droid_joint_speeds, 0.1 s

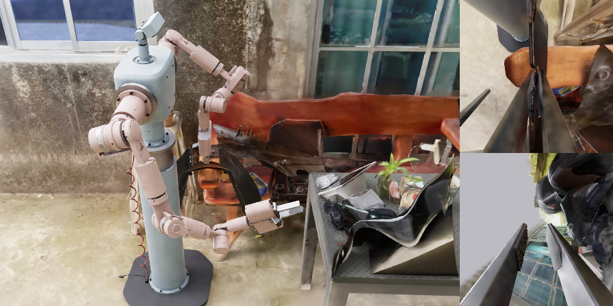R joints -72 78 47 -45 49 -65 81, 614 -284 138, 90 2 43, 41 21 -89, 26. L joints -145 -94 -7 102 -58 -110 -104, 203 129 28, 0 10 -100, -8 99 10, 5. Camera 504 -1619 1283, -9 82 -56, 99 11 0

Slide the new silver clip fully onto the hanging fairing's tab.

[0.00, 0.00, 0.00, 0.00, 0.00, 0.00, 0.00, 0.68, 0.03, 0.02, 0.02, 0.01, 0.03, 0.02, 0.00, 1.00]
